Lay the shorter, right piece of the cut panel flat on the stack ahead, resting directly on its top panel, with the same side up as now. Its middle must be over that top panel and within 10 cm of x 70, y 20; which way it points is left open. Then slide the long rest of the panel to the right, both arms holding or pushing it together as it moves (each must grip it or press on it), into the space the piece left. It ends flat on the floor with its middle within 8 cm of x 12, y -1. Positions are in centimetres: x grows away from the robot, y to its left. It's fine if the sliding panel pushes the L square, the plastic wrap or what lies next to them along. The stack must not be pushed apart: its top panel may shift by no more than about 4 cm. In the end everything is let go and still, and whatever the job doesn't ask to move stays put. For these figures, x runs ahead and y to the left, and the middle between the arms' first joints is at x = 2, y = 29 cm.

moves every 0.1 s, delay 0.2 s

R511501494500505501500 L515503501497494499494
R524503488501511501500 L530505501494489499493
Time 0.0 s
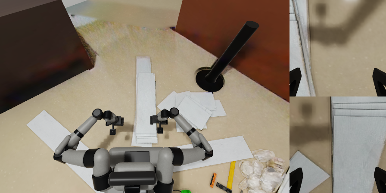C562 R536762326500600499400500499089e594702265 L449762324500600501400500500089e392703263

R529504488500512499500 L534504501494490498495e512502516
R530507486500512499500e510464478 L534501503495490498493e512497517
R528505486500513501500e508458478 L533499507496487499493
R530503487500511499500 L532499506497489499500
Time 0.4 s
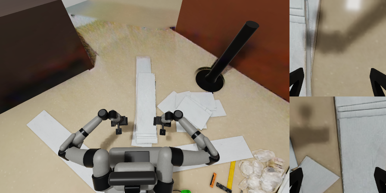C562 R542762323497600500401497512089e597695259 L458765323501600492401500487081e396706267

R530502489501512498500 L534503500495490498492e515501517
R529503486501513500500 L534505502494488499493e517497519
R528504486500511499500 L531500505496489498500
R529505486500511499494 L535498505496490498493
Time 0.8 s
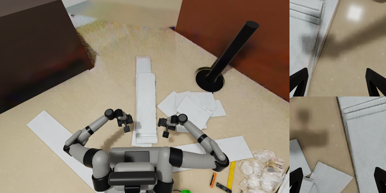C562 R551763318495600501404495528089e599681252 L470767324503599485405499469069e401707273

R527504485501512500494 L537503502494488498493e520500518
R528504486500511499500 L534504499494490498500e519494518
R526503487501511499500 L534500503496489498493
R525503485502513500500 L536500506495487498493
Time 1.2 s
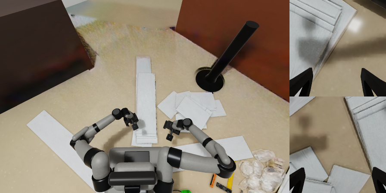C562 R562765312494600502410494543083e597668246 L482769325508597478411497454060e408708279

R524503485501511499500 L535503500494490498500e521498515
R521502486501511499500e493486487 L535505496494490498494e521494515
R519504483502512500500e493488485 L536504500495488498494
R519503485502511500500 L534501502496489497500
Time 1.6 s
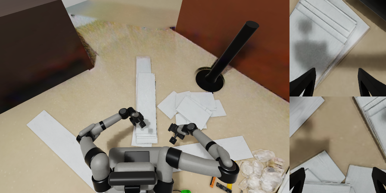C562 R569767306493600503418492557083e594660242 L495771326513595472420494440051e415709285

R519501488503510499495 L536504496495490497495
R519503482503512499495 L537509494493488498495e525504511
R516506478501511499500 L535510493493489498500e524501510
R511505478502511499500 L535507495495490498500
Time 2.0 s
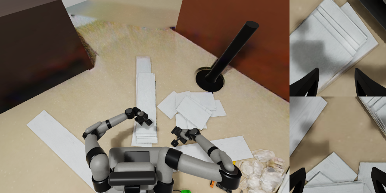C562 R575769300492599507428489569080e592656238 L507773327520593470432491428043e423710289

R509507477502511500500 L537505498496488498500
R507508473501511500500e494496486 L536507494495489498500
R507508475502510499500e495497485 L536510490493489497493
R504507476503511500500 L536512490493488497493
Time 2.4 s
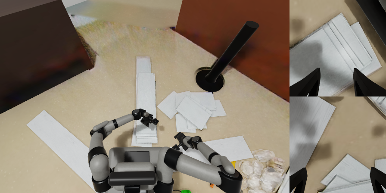C562 R579772289492599509441488580078e589652234 L519777326526591467444486418041e433713292

R504506479503510500500 L536512489493488497500
R502507472502511500495 L537511488494489497500
R500509470502511500495 L538512489494488497500
R499510468502510500500e496500488 L537511489494488497500
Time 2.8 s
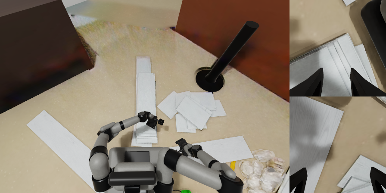C562 R580775279492599513454485587078e587650230 L532782323534587464458480411034e442720293

R500510470502510499500e497502487 L537510489493488497495
R502509474503510499500 L537510490493488497495
R502508479503509499500 L535509490494489498500
R502506484501506499500 L524505493496493498500
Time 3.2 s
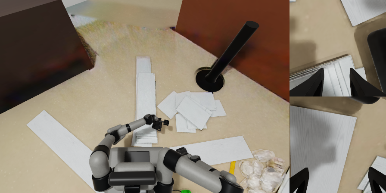C562 R578779265493599516469483593074e585650226 L545788320541584464473474407030e452726291

R502506484501505499500 L520502495497494498500
R503505486502505499500e500504493 L517504498497493498500
R501506482500505500500e500504492 L517505495497494498500
R503503493501503499500 L515503497497495499500
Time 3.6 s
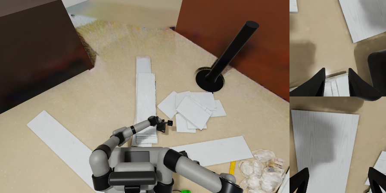C562 R578781259495598519478480596074e585650225 L554791317546581464482469407028e460730289

R504502499502502499500 L513502499498495499500
R502503493501503500500 L511500499499496499500
R502503492 L509501498499497499500
R502503493500502499500 L507502499499497499500
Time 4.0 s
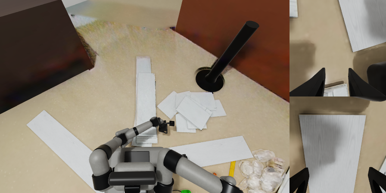C562 R578783255495598520483480596074e585651224 L559793316549579464487466407028e465731287

R501503493e500503495 L508501500499497499500
R501503493500502500500e500503494 L508501500498497499500
R503502498 L506500500499497499500
R504501502 L504499501
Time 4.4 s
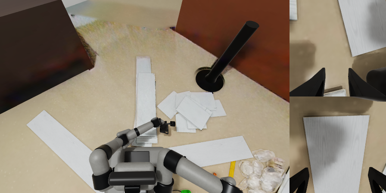C562 R577784251496598520486480597074e585652223 L561794315551579465489465407028e467732286

R502500501
R502500501 L501498501
R502500501 L502498501
R502500501 L501499501
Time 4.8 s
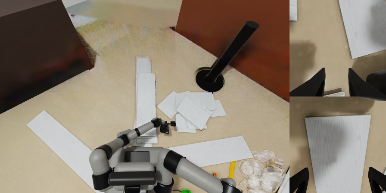C562 R578784251496598520486480597074e585652222 L562795315551578465491464407028e468733286

R502500501
hold
hold
hold
hold
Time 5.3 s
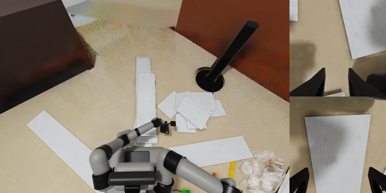C562 R578784251496598520486480597074e586653223 L562794315552578465491464407028e468733285

R503515497 L504511491
R505529494 L508522481
R502537491 L511528474
R498537489 L510529472
R500537490 L511527474
R501537490 L512526473
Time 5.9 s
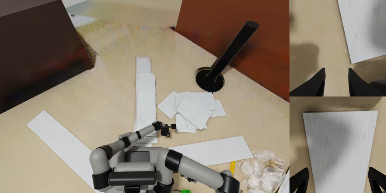C562 R581794250497598522486478597074e591663230 L565802310552578466493464407028e470737282

R501537492499500500500 L512527472
R501537492 L512527473
R500536490 L512526473
R500536490 L510526475500500500500
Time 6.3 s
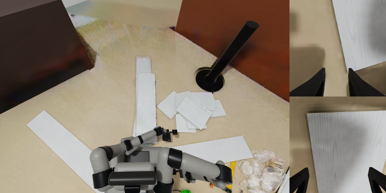C562 R583807247498598521486479597074e596676238 L568811302552578466493465407028e473740277

R499534492 L508525478
R497526494 L506519483
R496522495 L504514488
R498519496 L503511493
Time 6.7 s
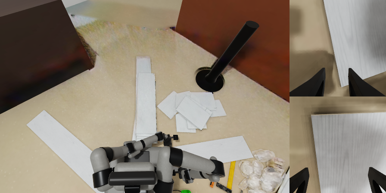C562 R585822245498598521486479597074e597691244 L572824292552579466493465407028e478743272

R499517497 L502511493
R498514497 L501510493
R498509497e502508494 L502505496
R497507497e502506493 L502504498
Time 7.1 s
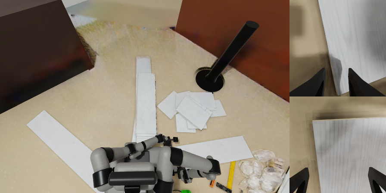C562 R585829245498598521486479597074e597699245 L572829289552579466493465407028e480743271

R498505491 L502505498
R500504486 L501505497
R501504493 L501504498
R500504495 L500504499
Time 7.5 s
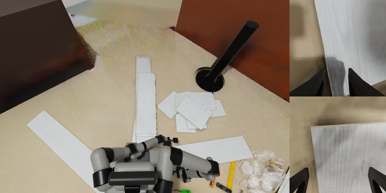C562 R584831246497598522486478597074e597702244 L573831288552579466493465407028e482742271

R499505496 L500504498e502503496
R498504497 L500504498e502503496
R499503497 L500503496
R499503497 L500503496
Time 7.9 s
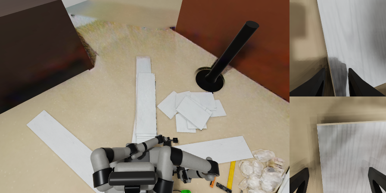C562 R584832245497598521486479597074e597703244 L573832289552579467493466406028e483742271

R499503498e502502493 L500503497
R499503498e503502493 L500503496
R499503496 L499503496
R500500500500500500500 L500500500500500500500
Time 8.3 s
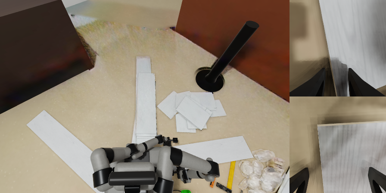C562 R584833245497598521486479597074e597703243 L573833289552579468494466406028e483742270

L500500500
R500495500
R500495500 L500501498
R500497499e500497500 L499502497
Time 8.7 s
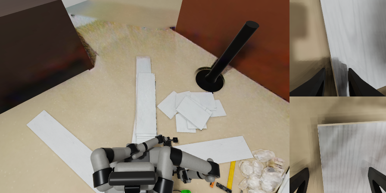C562 R584833245497598521487479597073e598703242 L573832290553579468494466406028e484742271

R501499499 L499501497
R500500498 L499501498
R500501497 L499502497
R500502496 L499501498
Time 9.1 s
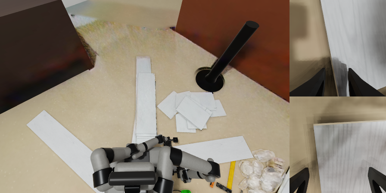C562 R584832246497598522487478597073e598702242 L573832290553579468494466406028e484742270

R500503497
R500503498
R499502497
R499501497
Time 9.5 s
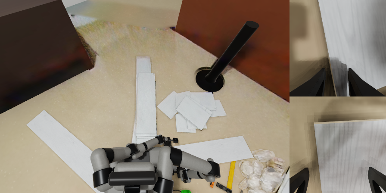C562 R585832245497598522486478597073e598702242 L573833289552579468493466406028e484742270

R499501497
R499501497
R499501498
hold
hold
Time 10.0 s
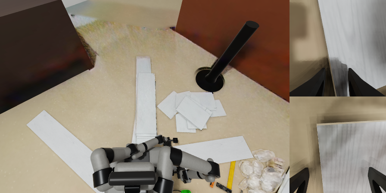C562 R584833245497598521486478597073e598702242 L573833289552579468493466406028e483742270

hold
R501498501 L500500500
R503497503 L501501500
R504496505 L502501499
R504496506 L502501498
R503496509 L503501498
R501498511 L503501497
R499498513 L503501496
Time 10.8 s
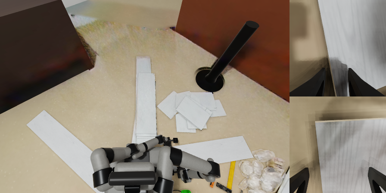C562 R585832245497598521486479597073e598702242 L573833289552579468493466406028e484742270

R498499513 L502501496
R497499512 L502502495e501506492
R498499511 L502502495e500507492
R498498510 L501502494
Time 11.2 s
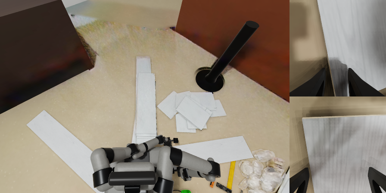C562 R586832248498598520486479597073e598701243 L574833289552579469493467406028e484742270

R497499511 L498502496
R497499513 L498502497
R497499513 L499502496
R497498512e502499497 L499502496
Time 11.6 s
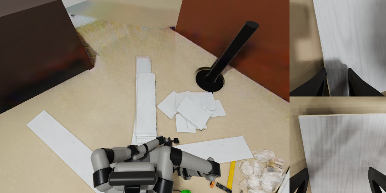C562 R586832250498598520486480597073e598701243 L575833288553579469494468406028e485743268

R496498511e502499496 L500500496
R497498509 L500500495
R497498508 L500501494
R498498508 L500501495
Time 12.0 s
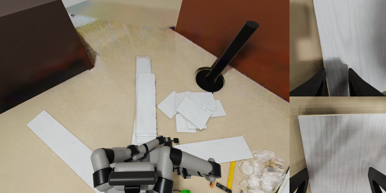C562 R585832251498598519487481597074e598701242 L574833289553580470494468405029e484743268

R497497508 L500501495
R498498508 L500501495
R498499508 L500501495
R498499508 L500501496
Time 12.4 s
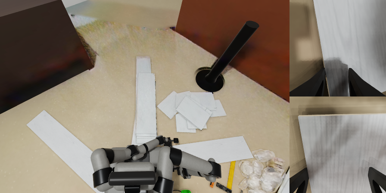C562 R585832251498598519487481597074e598701242 L574833289553580470494468405029e484744268

R498499508 L500501496
R498499508 L500501496
R498499508 L500501496
R498499507 L500501496
R498499508 L500501496
R498499508 L500501496
R498499508 L500501496
R498499510 L500501496
R497499512 L500501496
R497499514 L500501496
R497499516 L500501496
R497498516 L500500496
R497496516503500501500 L500499496
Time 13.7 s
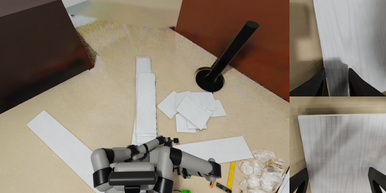C562 R585832251498598518487482597074e598701242 L574833289552580470494468405029e484744268

R497495516503500501500 L501497496
R498493516503500501500 L501495496498501500500
R498490516503500502495 L501493496
R498488516504500502495 L501490497498501501500e498505495
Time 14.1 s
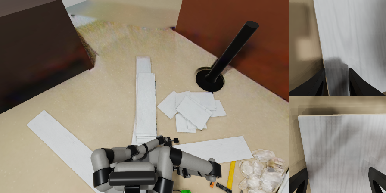C562 R585832251498598517487483598074e598700242 L574832289552580470495468405029e484744268

R498485517504500503500 L501487497e497505494
R499483517503500503500 L502486495498501502500
R500480515503500503500 L502484494497501502500
R498478518504501504500 L502479497498501502500
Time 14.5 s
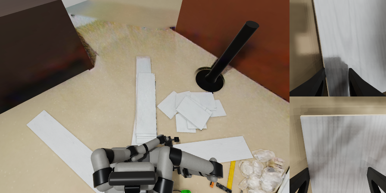C562 R585828251496598517487483598071e599696242 L574828290550581470495468405029e483745267

R500473519504500504500 L503473498498501502500
R499470517504500504500 L502471496498501503500
R500468516503500505500 L502470495498501503500
R499468516503499505500 L502470495498501503500
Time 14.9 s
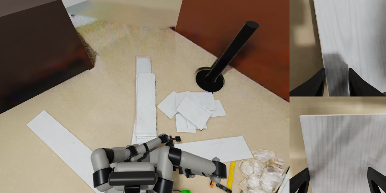C562 R585820252491598516489483598071e599688242 L574820290546583469497467406029e482744268

R500468515503499505500 L502469494497501503500
R500468515504500504500 L502468494497501503500
R501466515504500504500 L504464493498501502500
R501465514503499504500 L504462492498501503500
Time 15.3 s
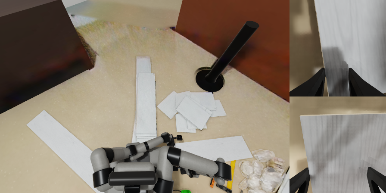C562 R584809252484598515490483598071e597676241 L573810290541586469501466406029e482743270

R500464513503499504500 L503461491497501503500
R499464512504499505500 L503460491497501502500
R498465511504499505500 L501460489497501502500
R496466509503500505500 L500461488497502503500
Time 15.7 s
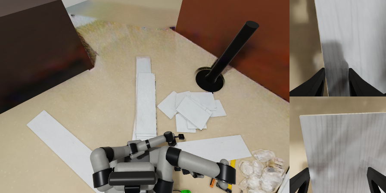C562 R584796252478597514490483598071e594665239 L572798290535588469505465406030e483739273

R489469508503500504500 L494464487498502502500
R483471506503499504500 L489466485498501501500
R476474506503499505500 L483470486499501502500
R472475507504499505500 L476470486498500503500e478476529
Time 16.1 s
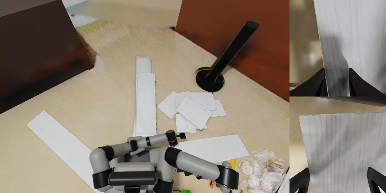C562 R582785250473596513489484598071e589655236 L570786288531590468508464407030e482734278

R480484509504500504500e491489486 L482471488e483480523
R489492511504501503500e496496489 L491470491e488484517
R496497514504500502500 L498475493e493489511
R499498514504500501500 L502485494499502498500
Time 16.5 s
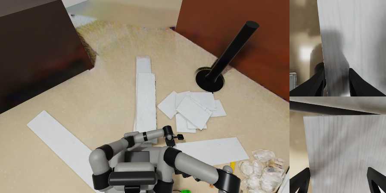C562 R575778247469594512488484598071e584649232 L563783285527591468511464407030e478729284

R499498513504500501500 L505491492498502497500
R498498512503501501500 L505491492498502497500
R499498512503501501500 L506491492498502497500
R499498512503501501500 L506490492498502498500
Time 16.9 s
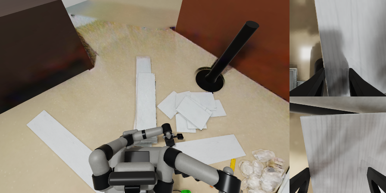C562 R575778248469594512488483598071e584649232 L561780285527591468512464407030e476727286

R499498512504501501500 L506490492498502498500
R499497512504501501500 L506490492498502497500
R499497512504501501500 L506490492498502497500
R499497512504501501500 L506490492498502497500
R499498512504501501500 L506490492498502497500
R499498512504501500500 L506490492498502497500
R489496507503500501500 L496488486498501498500
R479494501503499501500 L485486481
R473492498503499502500 L478488478498500499500
R472492499504499502500e492494484 L477490478497499499500
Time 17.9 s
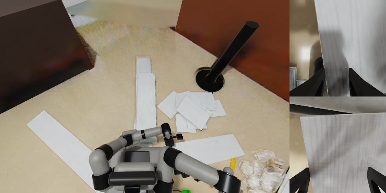C562 R573778247469594512487484598071e584648231 L559779284528591469512465407030e473728286

R473493499504499502500e492496481 L477491478e470410543
R472494499503499502500 L476490478500497500500e472392547
R467495503505499503500 L470490482502496502500e475393539
R464496504505499504500 L462492483501496502500e475418522
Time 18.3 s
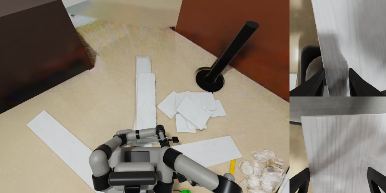C562 R565777240469595510484485598071e581646226 L552778277530589465511461409030e463725289

R467497502505499503500e496502483 L464494481500498501500e478449508
R474499500503499501500e496502481 L474493479
R483500499 L486494484
R491504491499499499500 L487499500503499500500e495477500
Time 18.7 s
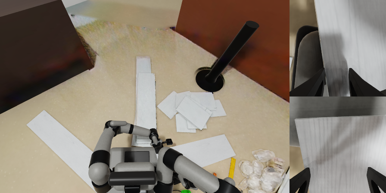C562 R553775239466593513482480596070e580646223 L539777271531589467517461410029e454699298

R490505487 L485503502504498500500e497471500
R487504487498500500500 L485501500504500500500
R493502491e500502495 L493499503504500500500
R495504491e501504495 L494502502503500500500e505480499
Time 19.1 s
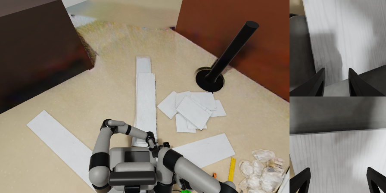C562 R548776238466593515480478595070e580647221 L535777266532588466517459410029e451693297

R498507492498500499500 L495503503504500500500e508475499
R499509490497500498500 L495503503504502500500
R499506489497500498500 L497501502504502500500
R500506488497500499500 L497503501503501500500e510481498
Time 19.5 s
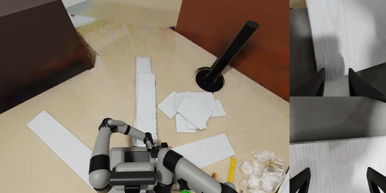C562 R546777238466593516480477595070e581649220 L532778266533588467518459410029e452687297

R500507488497500499500 L496506501503501500500e512478497
R501508488497501499500 L495507501503502500500
R500506489497501499500 L494507502503501501500
R500500500500500500500 L500500500500500500500
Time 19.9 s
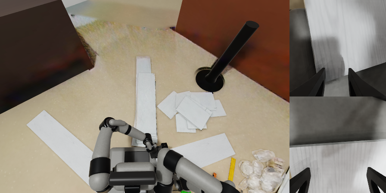C562 R545779237467593515479477595070e583651221 L532779265535588467517459410028e454683297

R500500500 L500500500
R501501497
R501502494 L499501502
R501502493 L498501502
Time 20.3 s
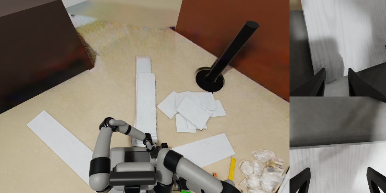C562 R544779238467593516478476594070e584652221 L533779265536587465517458411028e454683297

R501502493 L498501504503501501500
R502501493 L498501504503501501500
R502501493 L498501504503500501500
R505492484 L496496509503500501500
R507483475 L495491515503501501500
R522486476498504499500 L494488520503501501500e500474496
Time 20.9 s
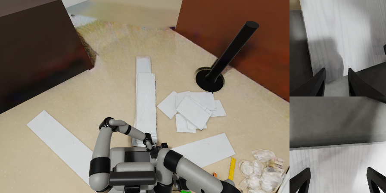C562 R544779238467593517478475594070e584652221 L533779265536586465517457412028e454683297

R534493485498507499500 L496487522504500500500e501471495
R533498492499506498500 L498489517504500500500
R529501497498507499500 L503494516503499500495
R531505501498509501500 L511495517502498500495
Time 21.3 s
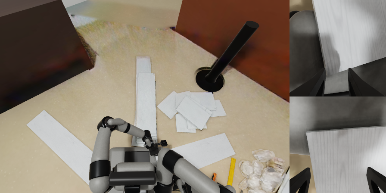C562 R553775232468593517482476596070e577646218 L531775270535587464517457411028e453677296

R539508504498508500500e509509499 L514495520502497500500e512492498
R521506501498505501500e505507495 L511496511e512491498
R522506505499505500506 L514499510502499499494
R527507505499507501506 L519502513502498499494
